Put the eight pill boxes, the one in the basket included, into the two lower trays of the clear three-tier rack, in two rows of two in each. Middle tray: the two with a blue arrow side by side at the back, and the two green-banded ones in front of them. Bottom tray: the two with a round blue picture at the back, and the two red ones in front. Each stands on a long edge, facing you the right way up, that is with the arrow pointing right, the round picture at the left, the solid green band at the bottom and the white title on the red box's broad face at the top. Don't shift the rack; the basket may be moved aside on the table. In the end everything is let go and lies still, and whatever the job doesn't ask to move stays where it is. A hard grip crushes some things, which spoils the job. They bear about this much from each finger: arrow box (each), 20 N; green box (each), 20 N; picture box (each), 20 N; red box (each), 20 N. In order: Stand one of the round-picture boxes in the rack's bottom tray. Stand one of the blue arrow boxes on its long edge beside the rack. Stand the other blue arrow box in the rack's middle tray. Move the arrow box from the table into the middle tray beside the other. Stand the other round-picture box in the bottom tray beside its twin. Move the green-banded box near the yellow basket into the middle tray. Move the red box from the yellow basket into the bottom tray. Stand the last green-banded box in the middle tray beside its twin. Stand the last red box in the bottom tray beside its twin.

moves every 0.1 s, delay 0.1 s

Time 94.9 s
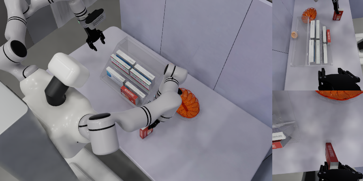C558 R513807389469591472564498423032e527716364 L454767479528596491432513428049e382697471

R500500500500500500490 L471484504
R500500499500500500490 L471484504
R500500499500500500490 L472484503
R500500499500500500490 L475486503e481496494
R501500499500501500490 L484492502e489500496
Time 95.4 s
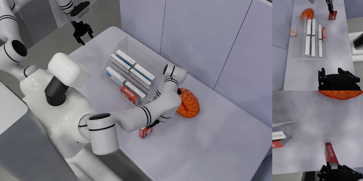C558 R513808389469591472564498423020e526717364 L441758481528596491432513428049e371692469

R500500500500500500495 L492498501
R500500500500500500495 L497500501
R500500500500500500495
R500500500500500500505
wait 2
R500495500
R500489500
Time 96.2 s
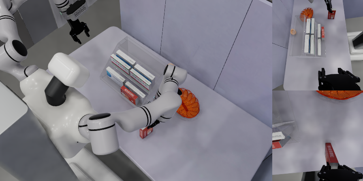C558 R513808389469591472564497423020e527716364 L438757481528596491432513428049e369692468

R500487500
R501488500
R501490501
R501491501
R500492501
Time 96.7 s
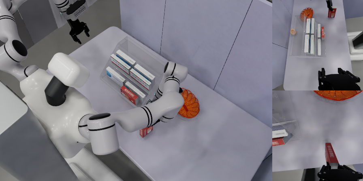C558 R513803388469591471564497423020e528714363 L438757481528596491432513428049e369692468

R500493501
R500493501
R500493500
R500495500
R501497501
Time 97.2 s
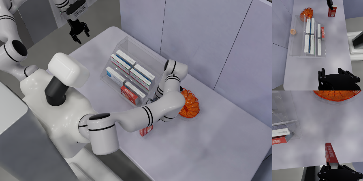C558 R513800388469591472564497423020e529713362 L438757481528596491432513428049e369692468

hold
hold
hold
hold
R496499503504497500500
R492500506508493500500
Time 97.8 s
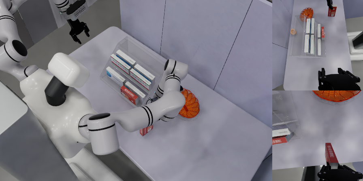C558 R513799389470591472565498424020e530713361 L438757481528596491432513428049e369692468

R489501507512491500500
R488501508514490499500
R488501509515489499500
R488502510515489499500
R488502510515490499500
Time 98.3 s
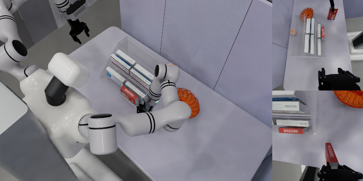C558 R506799394474596488578513439020e533714352 L438757481528596491432513428049e369692468

R487502510515490499500
R487502510515489499500
R487502510515489499500
R487502510515490499500
R487503510515490499500
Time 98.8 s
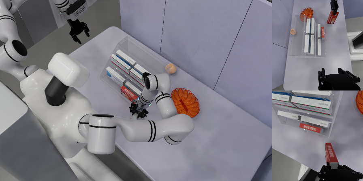C558 R499799399476597510589525461020e534717341 L438757481528596491432513428049e369692468

R486504510515489499500
R486505510515489499500
R485505511515490499500
R484505511515490499500
R483505511515490500500
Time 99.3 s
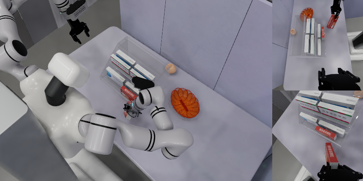C558 R492801406475592531595530488020e532722331 L438757481528596491432513428049e369692468

R484506511515490500500
R484507511515490499500
R483507512515490499500
R482507513515490500500
R484508513515491500500
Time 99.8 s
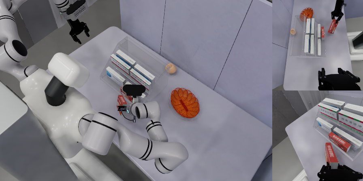C558 R484804412469581549595526516020e527728322 L438757481528596491432513428049e369692468

R483509513515491500500
R482509513515491500500
R483509514515491500500
R483509515515491500500
R485507515513492500500
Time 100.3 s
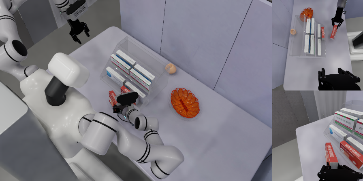C558 R476809418460567563590516541020e524732319 L438757481528596491432513428049e369692468

R491503512509497501500e488514501
R489505512509497503500e466533487
R484509511511493501500
R479509512511494504500
R481507511510494503500
